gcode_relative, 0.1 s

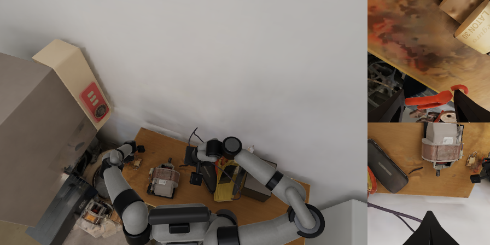R 230 -60 484, 11 23 -97, 17 95 25, 0. L 450 338 52, -3 28 -96, -95 -32 -6, 48. Camera -108 -21 1366, 52 -1 -85, -6 -100 -2

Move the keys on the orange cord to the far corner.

T2 G91 G1 X7.7 Y-3.7 Z1.7 A0.8 B-0.2 C-3.6 S34.4
